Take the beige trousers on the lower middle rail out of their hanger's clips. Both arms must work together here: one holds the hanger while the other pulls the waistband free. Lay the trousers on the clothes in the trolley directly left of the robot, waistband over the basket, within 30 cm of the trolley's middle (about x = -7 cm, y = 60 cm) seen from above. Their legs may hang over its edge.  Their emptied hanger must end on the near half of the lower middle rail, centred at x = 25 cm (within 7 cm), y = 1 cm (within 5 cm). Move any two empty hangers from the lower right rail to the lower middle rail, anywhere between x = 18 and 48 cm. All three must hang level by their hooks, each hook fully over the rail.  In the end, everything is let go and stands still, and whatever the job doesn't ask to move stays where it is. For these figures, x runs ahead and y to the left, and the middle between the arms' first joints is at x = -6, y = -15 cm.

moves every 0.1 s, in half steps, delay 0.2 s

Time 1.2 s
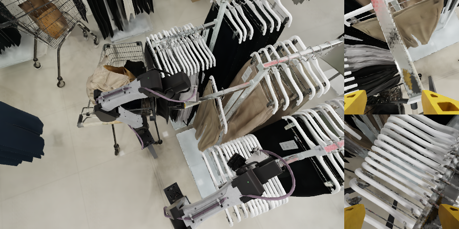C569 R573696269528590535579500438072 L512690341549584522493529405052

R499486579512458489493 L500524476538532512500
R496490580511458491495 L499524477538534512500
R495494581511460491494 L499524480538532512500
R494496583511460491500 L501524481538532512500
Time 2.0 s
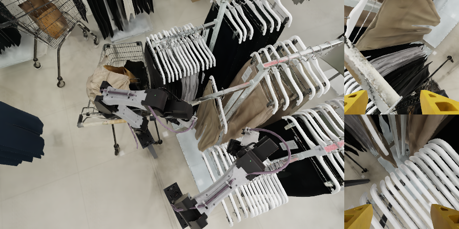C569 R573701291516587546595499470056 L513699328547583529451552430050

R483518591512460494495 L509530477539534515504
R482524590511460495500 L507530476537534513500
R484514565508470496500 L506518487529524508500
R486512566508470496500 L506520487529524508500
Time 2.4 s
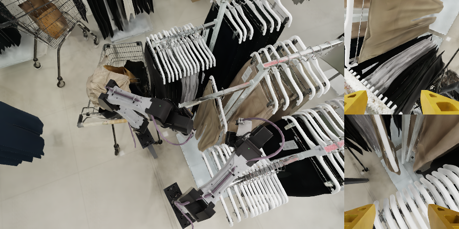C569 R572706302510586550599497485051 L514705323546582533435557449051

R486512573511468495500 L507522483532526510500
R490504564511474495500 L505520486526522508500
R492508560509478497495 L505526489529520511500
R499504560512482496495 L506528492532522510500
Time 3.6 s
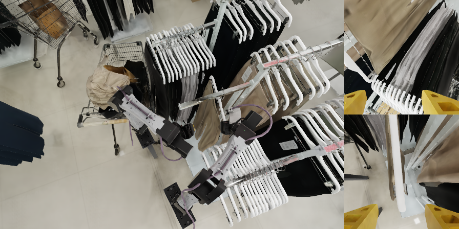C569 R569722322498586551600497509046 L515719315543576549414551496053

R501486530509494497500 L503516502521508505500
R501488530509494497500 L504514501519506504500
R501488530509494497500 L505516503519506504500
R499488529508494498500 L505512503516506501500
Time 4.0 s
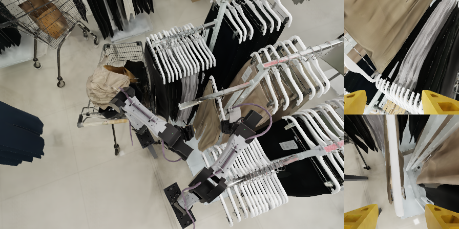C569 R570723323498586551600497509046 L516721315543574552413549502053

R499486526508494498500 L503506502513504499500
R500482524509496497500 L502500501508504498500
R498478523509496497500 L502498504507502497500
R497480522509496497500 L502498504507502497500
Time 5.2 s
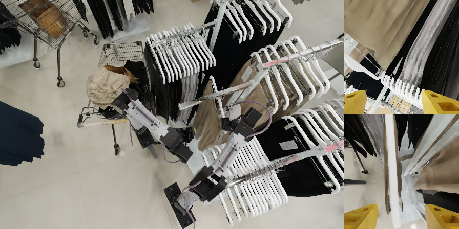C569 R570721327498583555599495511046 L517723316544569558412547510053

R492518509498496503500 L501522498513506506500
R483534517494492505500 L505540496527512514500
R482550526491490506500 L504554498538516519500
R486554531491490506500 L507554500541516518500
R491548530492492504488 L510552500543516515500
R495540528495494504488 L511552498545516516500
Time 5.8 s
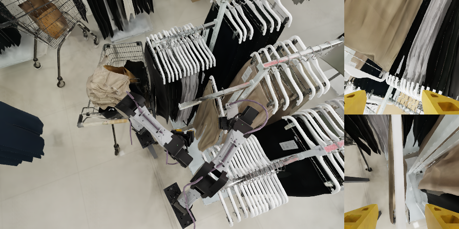C569 R568728330493585552599499514046 L517731315542564564410538521053

R499520519497496501494 L513554495544512514500
R500504510 L516552494541508511500
R504492505 L518552491536504508500
R503490502 L521546488530502502500
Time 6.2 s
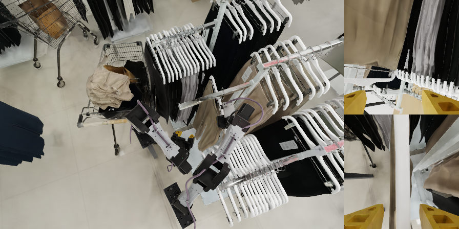C569 R566736334489587547599503517034 L518742314541552575409520536053

R503490502 L525542481526500498500
R503490502 L528540478523498494500
R503492502501498498480 L526542477522496493500
R500496500501498498480 L526546477520496492500
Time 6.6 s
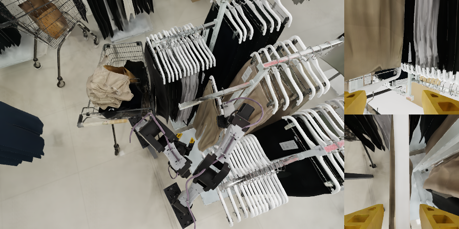C569 R567736334489587548599503517034 L519751314539540583409505541053

R499500497500498500487 L525548478519496494500
R498502496 L525548478519496494500
R499502497500500500495 L522546479519496494500
L519546479517496493500
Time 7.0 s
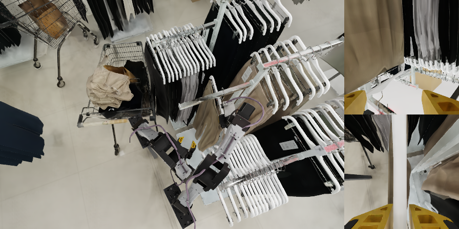C569 R567734335490587549598501518013 L522761311537525590408493540053

R498502496499500502487 L515530486507498490500
R498502496499500502487 L510514490499498487500
R499502497500500500488 L507498493495498489500
L507496493496498492500
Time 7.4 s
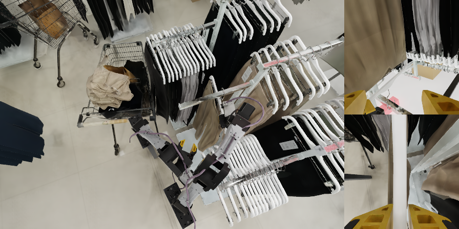C569 R567734335490587549598501518012 L524768309536515592408487538053

R498502496 L503498495
R492494494499502502490 L503498495
R486488493499504502490 L503498495
R474486489500510500490
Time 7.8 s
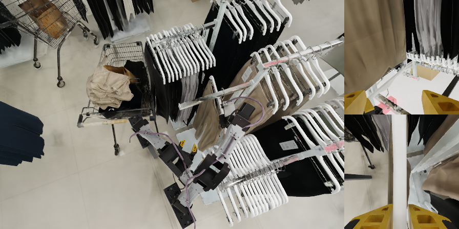C569 R567734335490587549598501518012 L525768309537515592408491538053

R461484485500516500490
R449484482498522499490
R445484481498528499490
R442484482498530499490
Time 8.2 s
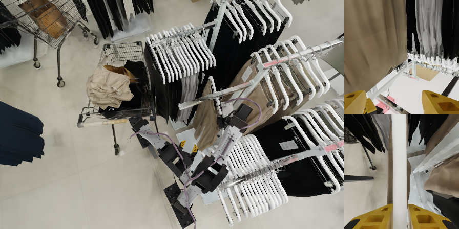C569 R563734334491587549599502514012 L525768308537516592408492538053

R445484481498534499490
R448484481499536497490
R449486479499536497490
R452486479499538497490
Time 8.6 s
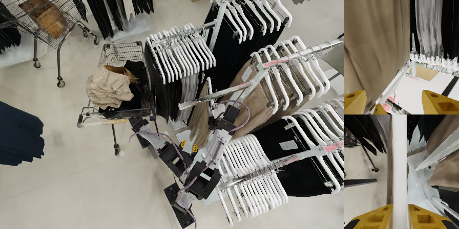C569 R553734331496587549600502503012 L525768308537516592408492538053

R458486480499538497490
R475488487501532496490
R480490491501532496490
R483492493502532497490
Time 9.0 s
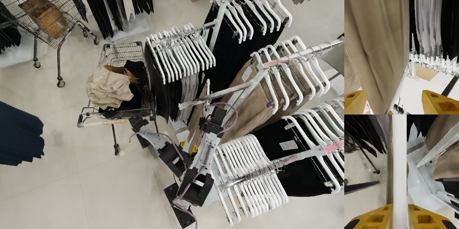C569 R543734329503588548599502489012 L525768308536516592408492538053

R483492493502530497490
R485494494501528496490
R488496496501528496490
R488496496501526496490
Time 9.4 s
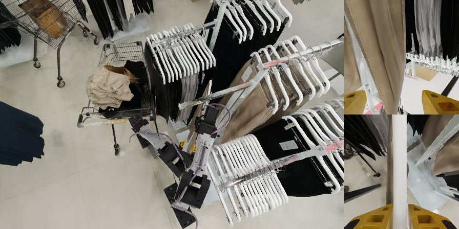C569 R540734328510588547597501478012 L525768308536516592408492538053

R491498496502524497490
R491498496502522497490
R489500495499522497490
R492498494499518497490
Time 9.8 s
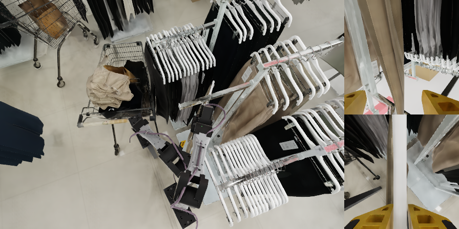C569 R537734329515587546595501468012 L525768308536516592408492538053

R497498493499514497490
R500498493499508497490
R502498494499506497490
R502498494499506497490
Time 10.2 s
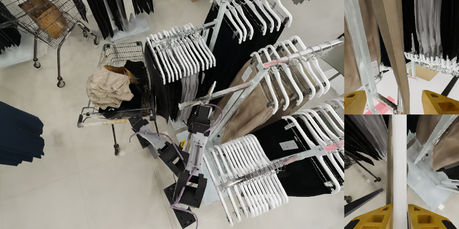C569 R536734329517587546593501463012 L525768308536516592408492538053

R502498494499506497490
R502498494499506497490
R503498492
R503498495
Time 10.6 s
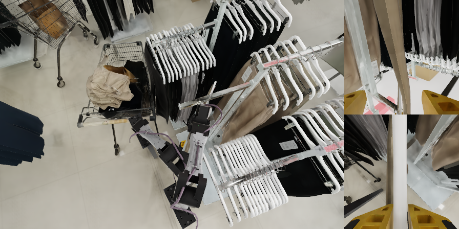C569 R535734329518587545592501462012 L525768308536516592408492538053

R502498497
R504498498
R504498498
hold
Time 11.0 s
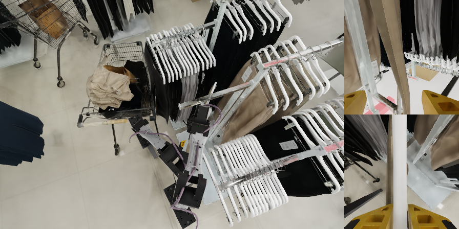C569 R535734328519587545592500461012 L525768308536516592408492538053

hold
hold
hold
hold
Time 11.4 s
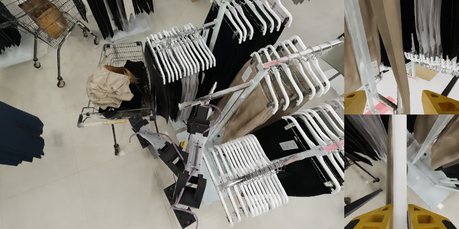C569 R535734328519587545592500461012 L525768308536516592408492538053

hold
hold
hold
hold
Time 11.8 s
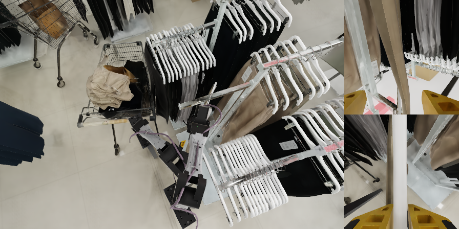C569 R535734328519587545592500461012 L525768308536516592408492538053

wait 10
L504502515
L508504530
L514506544
L519502557
L525496556
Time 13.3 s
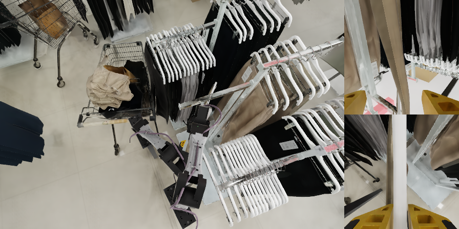C569 R535734328519587545592500461012 L525769310536517592407493537053

L528490551503504502500
L530484545503506499500
L529480542503506499500
L525474527503506499500
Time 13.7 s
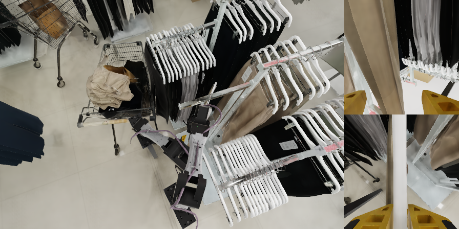C569 R535734328519587545592500461012 L527773318534516593407491535053

L521472512503506499500
L516472501501506496500
L513474499499506494500
L512476501497504493460
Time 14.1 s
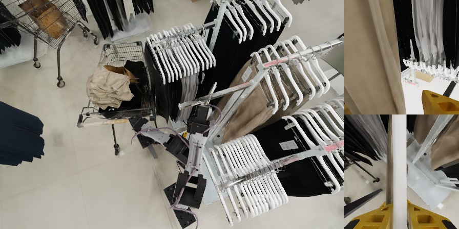C569 R535734328519587545592500461012 L529774323534516593407489536053

L512476501497504493460
L510480500499502494466
L505488503499500497485
L501496503501500498491
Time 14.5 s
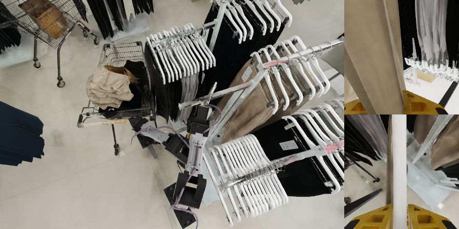C569 R535734328519587545592500461012 L530772323536516592408490538015

L499496504501500498491
L499496504501500498491
L501496503
L501496503
L496506492
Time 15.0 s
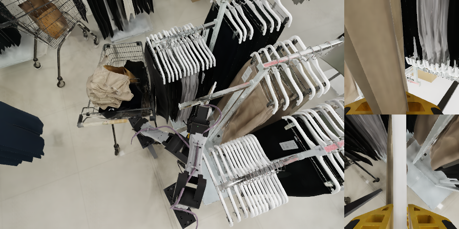C569 R535734328519587545592500461012 L531771323537516592408491538009

L493516483
L491528472
R503506499 L487542462
R503508502 L487542466
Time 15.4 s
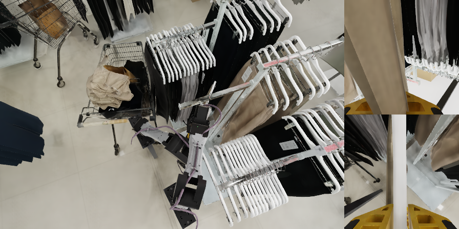C569 R535733328519587546593500462012 L530770323536515592408491537009

R504502505 L482546466
R503500509 L480548466
R503500509 L476554461
R503500509 L476552461497500505492
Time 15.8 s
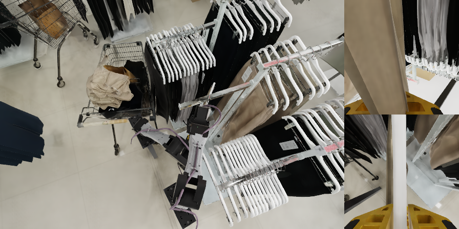C569 R535734327519588544593499463012 L530771321536514592408493537009

R505502511 L474550460495500507492
R506504512 L474548457494500505492
R509506511 L474546460497502505492
R505508503 L482540473
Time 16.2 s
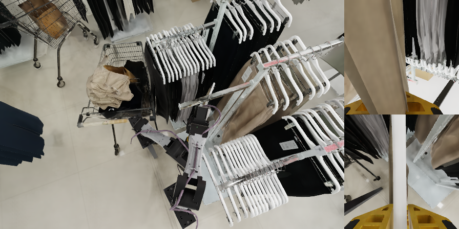C569 R534733327519587545592500461012 L529774318536514592407493537009

R505504503 L485536480
L487530484504502505492
L489526485504504505492
L490524486504504505492
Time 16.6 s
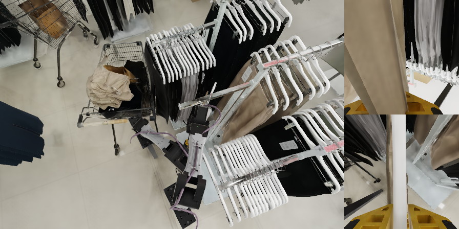C569 R535734328520587545592500460012 L528777315535516592407495536009

L492522487504504505492
L492522487504504505492
L491522489504504508492
L491518492503504507492
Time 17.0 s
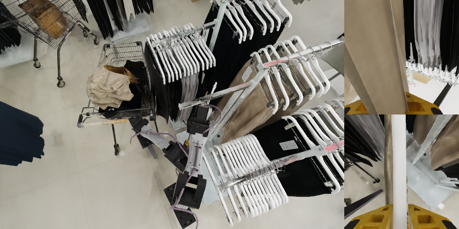C569 R535734328520587545592500460012 L527778315535516592407495536009

R496500499 L493510495
R496500499 L498506499
R496500499 L501504498
R496500499
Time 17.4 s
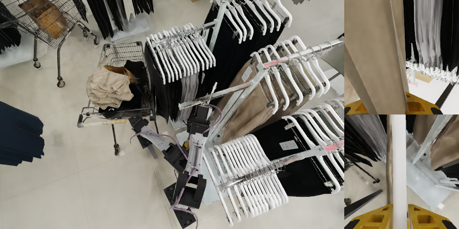C569 R536734328520587545592500460012 L526780314536516592407492537009

hold
hold
hold
hold
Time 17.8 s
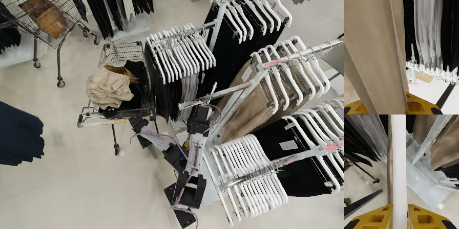C569 R536734328520587545592500460012 L526780314536516592408492537009

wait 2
R502498497500490500490 L493492495493494500492
R509496494500482500490 L487484491484488501492
R515494489500470500490 L477468484472480502492
R516492487502462501490 L472448478462474503492
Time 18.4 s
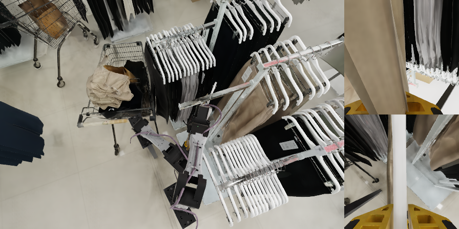C569 R536734328520587545592499461012 L526781313536516592408492537009

R516490487501456503490 L471436472456470501492
R512490489501452503490 L469438471454468503492
R511490495503450502490 L460446477456466504492
R510492502503448502490 L458450480458464505492
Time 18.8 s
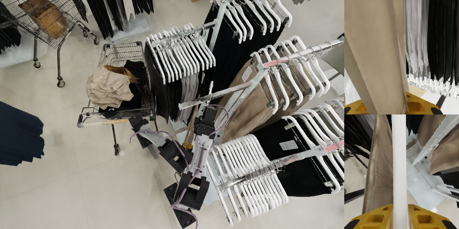C569 R540733327512588547597499478012 L523776310524534591403497526009

R510494510505448503490 L453452484462460503492
R511494512506448502490 L450450487466456500492
R511494512506448502490 L450452492470450498492
R511494512506448502490 L450454492469446496492
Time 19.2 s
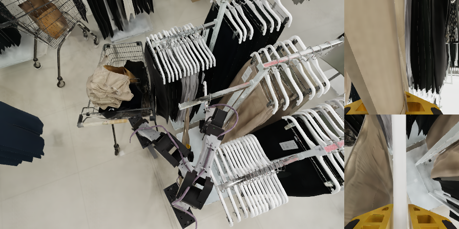C569 R544733325502588547600500497012 L518770306510550586401499512009

R513494514508450503490 L447454507471444492492
R513496514508450503490 L443450519474444489492
R512494511509454501490 L438454544481456492492
R509496511509456501490 L435460562491468496492
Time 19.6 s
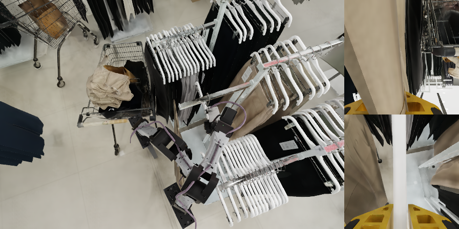C569 R547733326489589545598502520012 L511764305492560580400497492009

R508494510509464501490 L446470560495480497492
R508496513509466501490 L453476560498486496492
R511498512508466503490 L456476564497488493492
R511500512508468503490 L459474566497488493492
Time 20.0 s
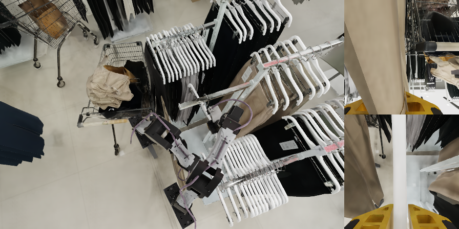C569 R550733327479588542592502540012 L501759314480563575403497476009

R511502512509472501490 L462474573501492491492
R508504513508474503490 L465480578504494491492
R508506513508476503490 L466482581505496489492
R505506511508484503490 L467482587507498490492
